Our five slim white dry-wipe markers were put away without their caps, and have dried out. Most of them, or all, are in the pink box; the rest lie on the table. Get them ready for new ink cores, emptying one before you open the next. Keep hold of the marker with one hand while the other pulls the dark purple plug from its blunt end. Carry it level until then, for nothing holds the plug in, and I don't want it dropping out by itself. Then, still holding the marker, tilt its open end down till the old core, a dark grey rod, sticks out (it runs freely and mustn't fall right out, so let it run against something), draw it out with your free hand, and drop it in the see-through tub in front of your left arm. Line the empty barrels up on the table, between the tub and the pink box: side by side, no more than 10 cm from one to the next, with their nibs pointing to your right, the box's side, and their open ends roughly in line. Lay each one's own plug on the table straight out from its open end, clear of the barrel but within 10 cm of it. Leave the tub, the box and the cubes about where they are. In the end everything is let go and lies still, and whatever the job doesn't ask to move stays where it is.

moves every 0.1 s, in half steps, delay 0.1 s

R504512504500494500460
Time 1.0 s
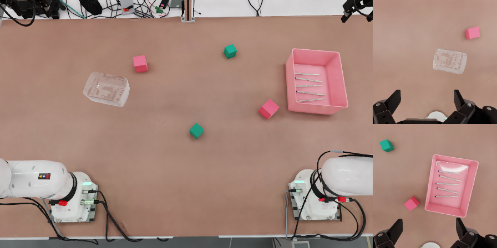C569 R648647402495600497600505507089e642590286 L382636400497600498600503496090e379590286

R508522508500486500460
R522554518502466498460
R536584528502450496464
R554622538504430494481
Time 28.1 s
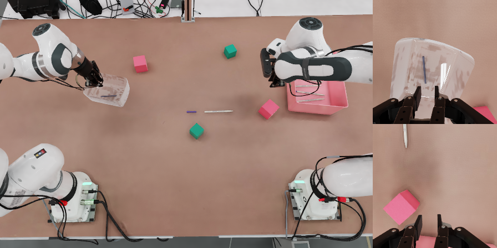C569 R610724392500600500498500600029e636592296 L400733397522598500498500600027e370595305

R694488533
R692490535 L498498498
R690492543 L500496496
R682500549 L500496496
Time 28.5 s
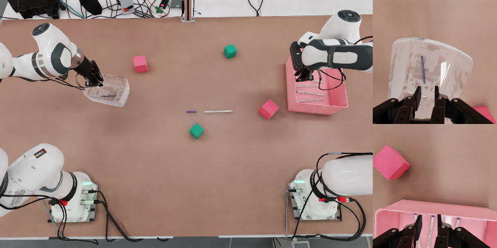C569 R641723398499600501500499600029e641592297 L400733397522598500498501600027e369596306

R678510553 L500496496
R638558545 L498496498
R600598537 L498496498
R550632524 L498496498
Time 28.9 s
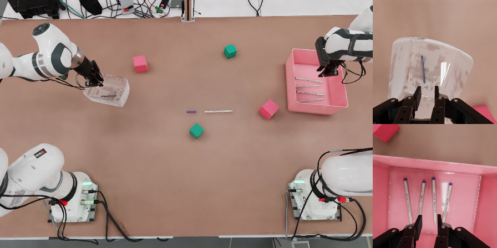C569 R665727404500600501500499600029e646595305 L400733397522598500498501600027e369596306

R520648518 L498496498
R506620514 L498496498
R502588512 L498496498
R500544512 L498496498
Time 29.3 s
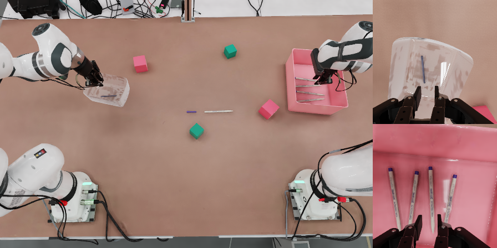C569 R668747404500600499500501600029e648601318 L400733397522598500498501600027e369596305

R500514512 L498498496
R500496510 L498498496
R500490508 L500500496
R500492504 L500502494
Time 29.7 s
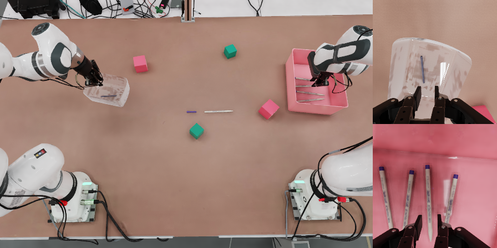C569 R668750406500600499500501600029e648603322 L399733398522598501497500600027e369596305

R500494502 L500502494
R500494500 L500502494
R500496500 L498502494
R500496498 L498502494
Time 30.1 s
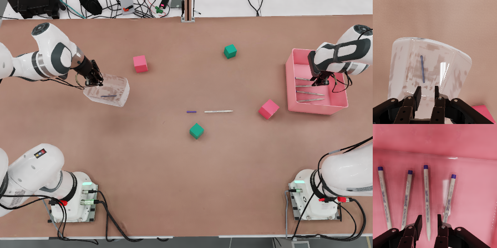C569 R668749406500600499500501600029e648603322 L400733398522598500497500600027e370596305

R500496496 L498502496
R500496496
R500496496
R500496496
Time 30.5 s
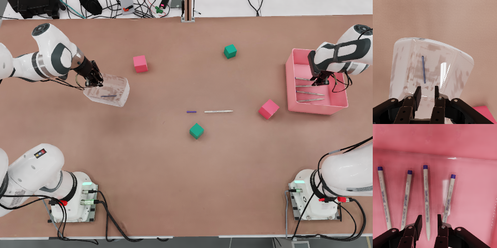C569 R668749406500600499499501600029e648603321 L400733397522598500497500600027e370595305

R500496496
hold
hold
hold
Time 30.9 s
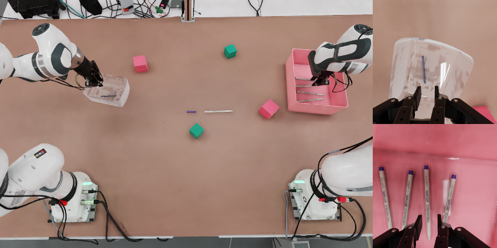C569 R667749406500600499499501600029e648603321 L399733397522598500497500600027e370595305

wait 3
R500506498
R502512500
R502518500
R502524500
R502526500
R502532502
R502536504
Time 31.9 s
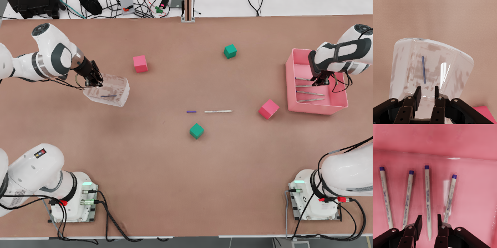C569 R667750406499600498500502600029e648603322 L399733397522598500497500600027e370595305

R502536506
R502536510
R504534512
R504534512
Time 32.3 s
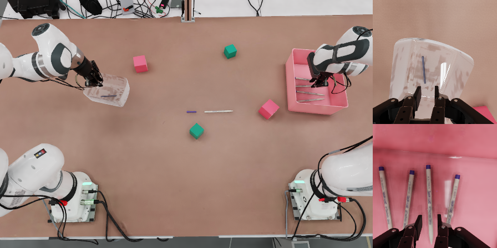C569 R667752405499600498500502600029e649604323 L399733397522598500497500600027e370595305

R502532512
R502532514
R502532514
R502532514
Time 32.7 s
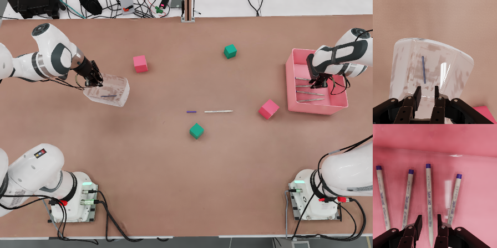C569 R668754405499600498500502600029e649605324 L399733397522598500497500600027e370595305

R502534514
R502534514
R500534516
R500500500500500500500
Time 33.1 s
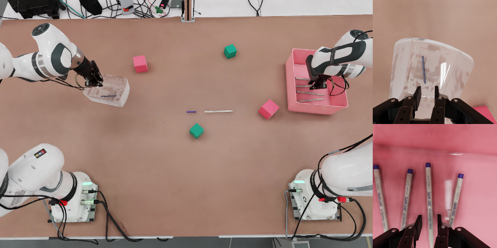C569 R668755405500600498500502600029e649605325 L399733397522598500497500600027e370595305

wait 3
R500498500
R498496500
R498496500
R498496502
hold
hold
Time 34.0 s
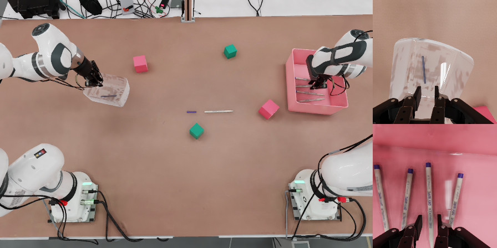C569 R668755404499600498500502600029e649605325 L399733397522598500497500600027e370595305

hold
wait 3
R502500500500500500471
R502500500500500500471
R502500500500500500473
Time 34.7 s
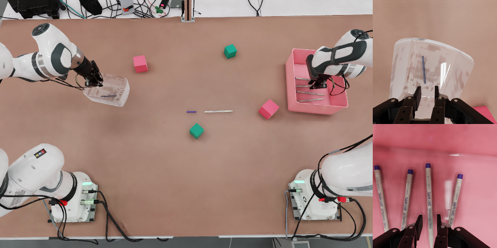C569 R668755405499600498500502600011e649605325 L399733397522598500497500600027e370595305

R502500500500500500489
R500494500500500498491
R500490500500500498491
R500464500500500498491
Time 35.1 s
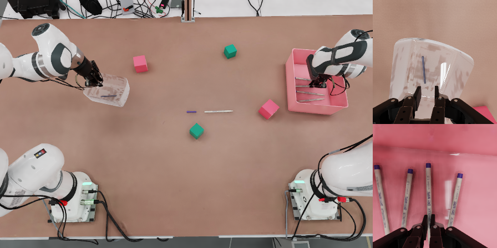C569 R668755405499600498500502600009e649605324 L399733397522598500497500600027e370595305

R500442500
R500400500
R500368498
R486352494 L506500500
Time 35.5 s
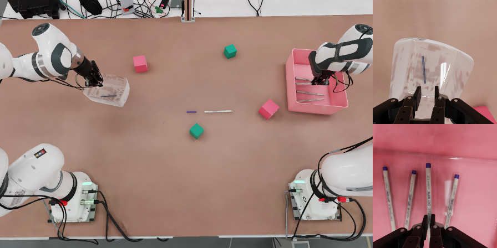C569 R667744405499600497499503600009e648601317 L399733397522598500497500600027e370595305

R470350490 L512500498
R426384480 L544498492
R386420473 L574498486
R344466465502500498491 L622498479
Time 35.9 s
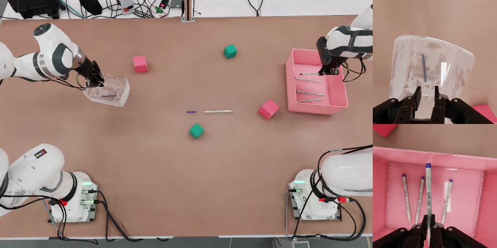C569 R660723404498600498499502600009e645595305 L403733396522598499499501600027e371595305

R320496457 L656498471500496498500
R312510451 L680498469
R312510451 L688500467504496496500
R314508457 L688502469504494496500
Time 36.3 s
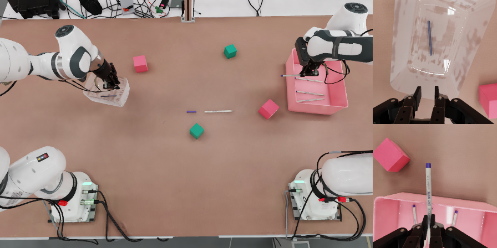C569 R631722397499600496498504600009e640592298 L428732391522598499500501600027e377596306

R316504461506502500491 L686506471502496496500
R316510463506502500491 L688508473500496494500
R316516465506502500491 L692510479500496492500
R316532465506502502491 L694512483498494490500
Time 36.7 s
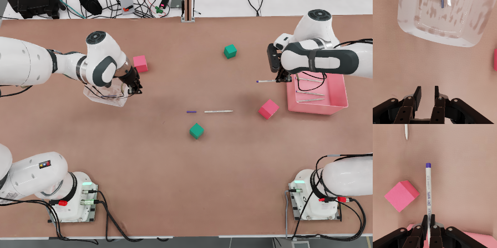C569 R603722391500600497497503600009e635592296 L455730384521598501500499600027e384597309

R316548469506502502491 L696516483498494490500
R316566475 L698518483498494490500
R314578481 L698520485498496490500
R316588487 L686532489496496492500
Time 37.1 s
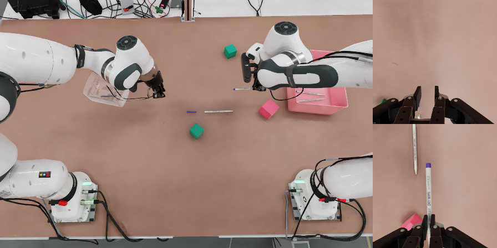C569 R576726383501600499496501600009e629594299 L483730379523597501500499600027e392602315

R320594493 L672546493496496492500
R350598499 L642572501496494494500
R378602503 L622592507496494496500
R420590512 L602600513496494496500
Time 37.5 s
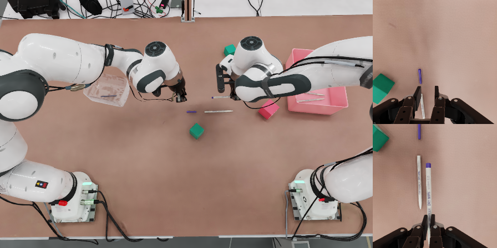C569 R554737378501600499496501600009e621599310 L505735376525597501500499600027e403610322

R452576516 L592598514496494496500
R474552518 L582578514496494496500e570576536
R484534518 L574560514498494496500e562564522
R484520516 L562540512498494496500
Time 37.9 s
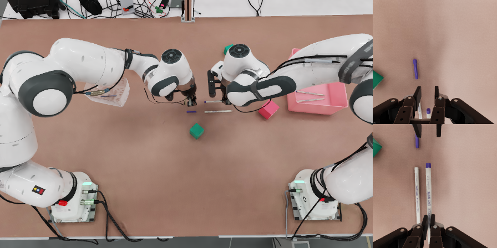C569 R550745379500600498496502600009e617604316 L515745377524597501500499600027e412618327

R484516512 L552526506498494496500
R484516510 L536520502496494496500
R484516510 L522520500494492496500
R486516508 L514522498494492498500
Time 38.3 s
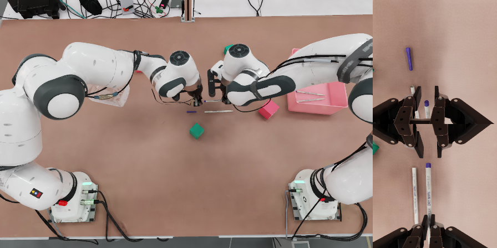C569 R550745380500600499497501600009e617605317 L521746379525597502501498600027e416621327

R490514506 L510522496494492498500e514514502
R494510504 L510524496494492498500e514514502
R498504504 L510522494494494498500
L510520494494496498500
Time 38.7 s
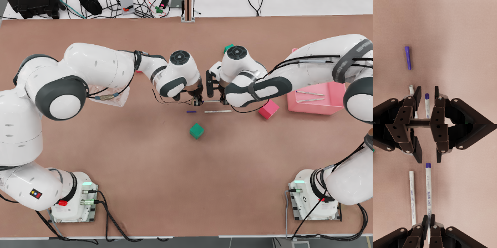C569 R548748380500600499498501600009e616606318 L521746379525597502499498600027e417622327

R502496500 L508518496494496498500
R502496498 L506516500
R502496498 L504510500
R502496496 L504504500
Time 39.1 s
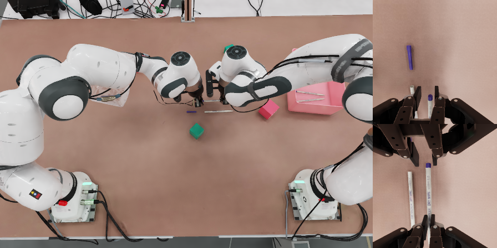C569 R548748381499600499498501600009e615606319 L522749378525597500497501600027e418623328

R502496496
R502496496 L502496500
R502496496 L500496498
R502496496 L500496498
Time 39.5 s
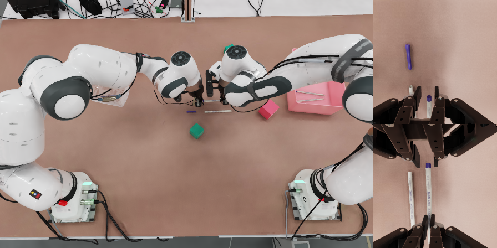C569 R548747381499600499498501600009e615606319 L522749378526597500497501600027e418624328

R502496496 L498496498
R502496496 L498498498
R502496496 L498498498
R502496498 L498498498
R504498498
R504498498
R504500496
R504500496
R504500496
R504500498
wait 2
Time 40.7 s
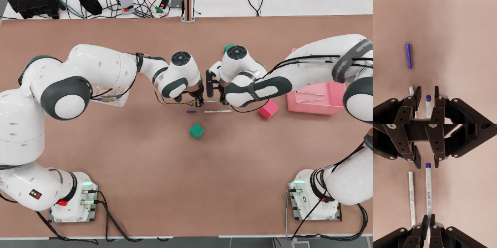C569 R548747380499600499498501600009e616606318 L522749378526597500498501600027e418624328

L498498498
L498498498500500500474
L496498498500500500474
L496498498502500500474
L496498498500500500491
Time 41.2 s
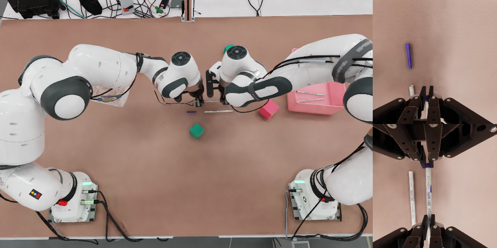C569 R548747380500600499498501600009e616606318 L523749378526597500498501600008e418624328

L494498500500500500493
L490498500500500500493
L482496500500500500493e498484486
L472494500e494478486
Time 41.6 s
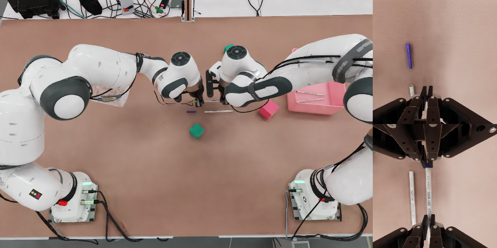C569 R548747380500600499497501600009e616606318 L522748378527596500498501600008e418623328

L454494500
R504502502 L440494500
L432496500
L426496498
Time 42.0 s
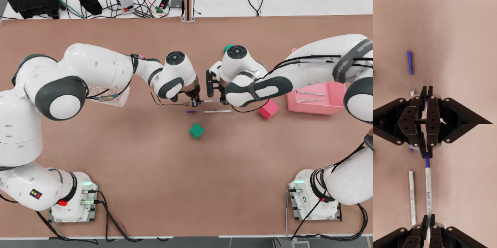C569 R549747381500600499498501600009e616605318 L516748378527596500498501600008e416620327

R504506498 L432506498
R508508498 L438516496
R532520498 L454528496
R554530502 L468538496
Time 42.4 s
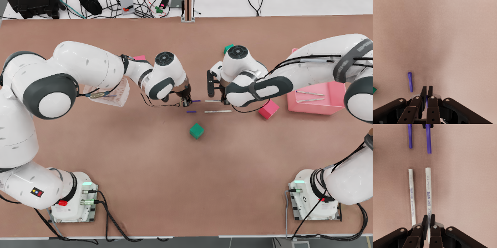C569 R550748380500600499499501600009e617605318 L506750379526597500497500600008e412617326

R572538504502498500491 L486534498
R580540506504496498491 L498530500
R558528508504496490491 L508522502
R534516510504494482491 L512518506
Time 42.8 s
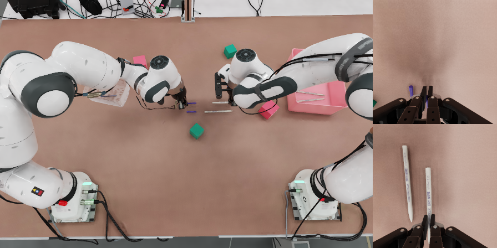C569 R563754381503600498500502600009e618606319 L503753377526597500497501600008e411617327

R502498514504496466491 L512516508500502498519
R482488516502498452491 L512514508500502498519
R460476518502498442491 L512510508500502498519
R446474520502498438491 L512506508500500498508
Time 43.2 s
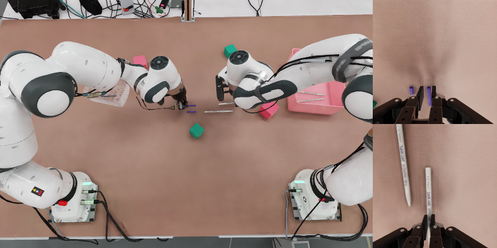C569 R567751380525597499498501600009e613607319 L503753377526597500498501600027e411617327

R444478522502498442491 L516490508500500496500
R446484522502500446491 L520474508500500494500
R458488520502500460491 L542474506500500480500
R468490516502500474491 L560476506500500466500
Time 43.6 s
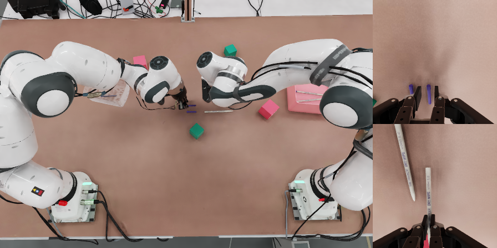C569 R562744380551586501498501600009e604613319 L505751378529596500497500600027e409617328

R476484510502500486491 L576490504500500454500
R484476502500500494491 L584510502500500446500
R486480500 L592524502498500440500
R486486498 L602530505496500436500
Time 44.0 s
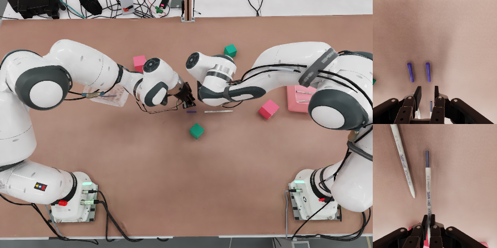C569 R560741381556583501499500600009e600616320 L515749377550586503498498600027e404623335

R486492496 L600528507496500444500
R486496494 L596522513496498452500
R486500494 L588518516496498466500
R486500494 L582512518498498478500
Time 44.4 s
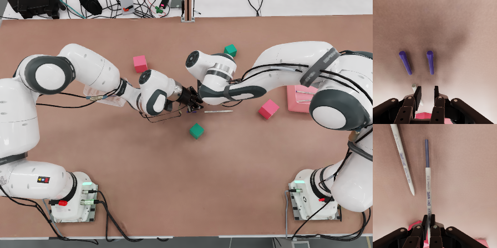C569 R560740381556583501499500600009e600615319 L525753376569572502498500600027e399638347

R486500496 L572508518498500488500
R490500498 L564506516500500492500
R494502500 L554504512
R498504502 L542508508
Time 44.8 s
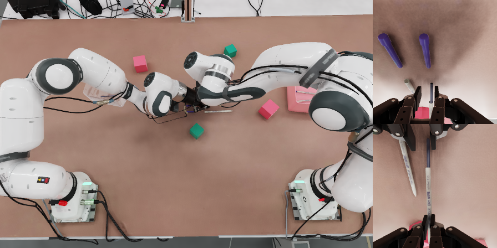C569 R559739380556583502498500600009e599615319 L533753377572569502497500600027e401645349

R500506500 L528512508
R500506500 L520514510
R498506498 L514514510
R496506498 L514514510
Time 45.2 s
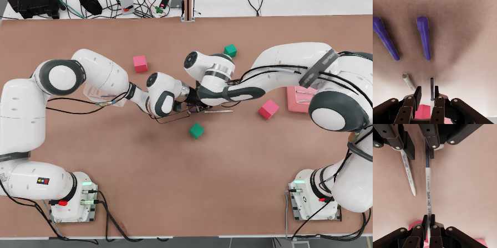C569 R559739381556583501498500600009e599615319 L534753377573569502498500600027e402646349

R496506498 L514514508
R496504500 L514512506
R498504500 L512510504
L508506502
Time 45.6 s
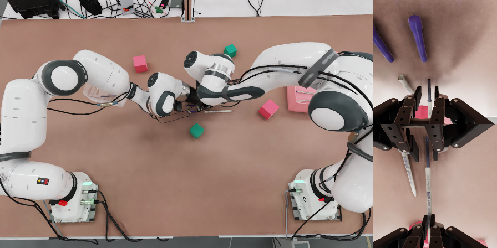C569 R559739381556583501498500600009e599616319 L536755378573568502498500600027e403648350

hold
hold
L496496498
L496496498
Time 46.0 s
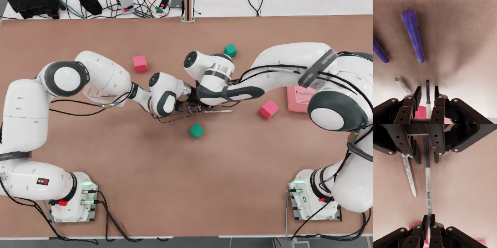C569 R559740381556583501498501600009e599616319 L537755379573568502497500600027e403649350

L496496498
L496496498
L496496498
L496496498
L496496498
L496496498
L496496498
L496496498
L496498498
L496498496
L496500496
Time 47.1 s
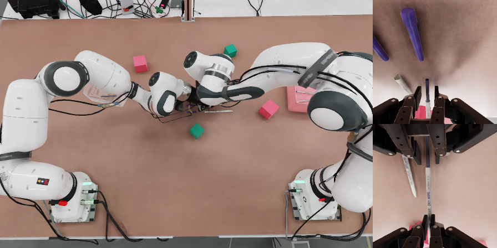C569 R559740381556583501498501600009e599616319 L537754379573568502498500600027e403649350

L496502496
L496502496
L496502498
L496500500
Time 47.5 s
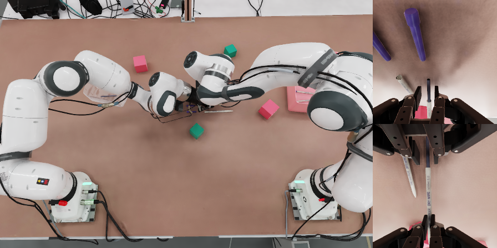C569 R559740381556583501498501600009e599616319 L537755378573568501498501600027e403649350

L496500502
hold
hold
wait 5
L502498500500500500474
